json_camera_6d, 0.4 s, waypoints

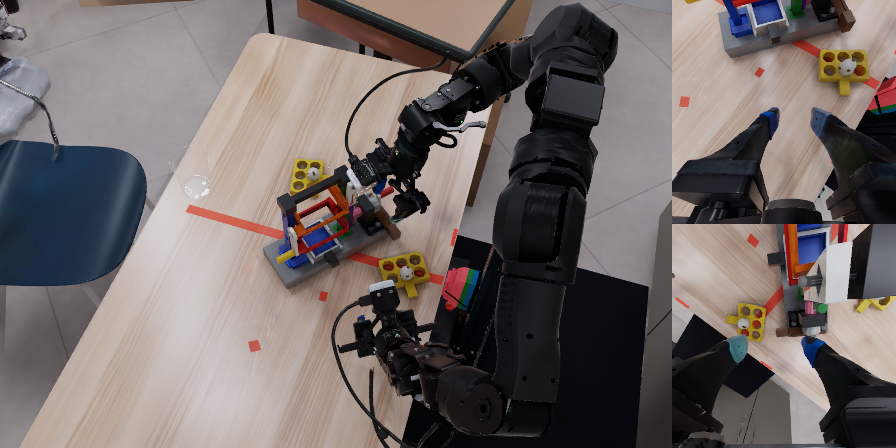R 91 -37 1216, -23 63 74, -42 -75 50, 64. L 68 162 1171, -22 -26 94, 96 -21 16, 35. Camera 1151, 0 -54 -84
{"right": {"position": [0.091, -0.037, 1.216], "rotation": [-0.877, 0.193, -0.440, -0.419, -0.755, 0.505], "gripper": 0.064}, "left": {"position": [0.068, 0.162, 1.171], "rotation": [-0.160, -0.942, -0.293, 0.963, -0.215, 0.164], "gripper": 0.035}}

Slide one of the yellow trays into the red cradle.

{"right": {"position": [0.048, -0.108, 1.291], "rotation": [-0.911, -0.081, -0.405, -0.161, -0.833, 0.529], "gripper": 0.048}, "left": {"position": [0.143, 0.131, 1.236], "rotation": [-0.171, -0.934, -0.313, 0.966, -0.221, 0.133], "gripper": 0.040}}
